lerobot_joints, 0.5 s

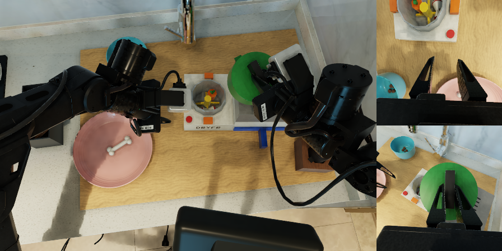R joints 38 97 -76 -14 -9 -17, 466 -62 233, 73 48 -48, 58 -81 8, 14. L joints -25 106 -93 32 -9 61, 415 125 114, 22 -44 -87, -97 -15 -17, 33. Camera 208 44 702, 30 4 -95, 13 -99 0
{"right_j1.pos": 38.0, "right_j2.pos": 97.0, "right_j3.pos": -76.5, "right_j4.pos": -13.7, "right_j5.pos": -8.8, "right_j6.pos": -17.0, "right_grip.pos": 15, "left_j1.pos": -25.1, "left_j2.pos": 106.2, "left_j3.pos": -93.0, "left_j4.pos": 32.4, "left_j5.pos": -8.7, "left_j6.pos": 61.1, "left_grip.pos": 35}

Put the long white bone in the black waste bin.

{"right_j1.pos": 46.8, "right_j2.pos": 102.4, "right_j3.pos": -80.7, "right_j4.pos": -15.7, "right_j5.pos": -20.3, "right_j6.pos": -17.3, "right_grip.pos": 0, "left_j1.pos": -20.1, "left_j2.pos": 105.8, "left_j3.pos": -93.8, "left_j4.pos": 45.4, "left_j5.pos": -9.8, "left_j6.pos": 85.0, "left_grip.pos": 35}
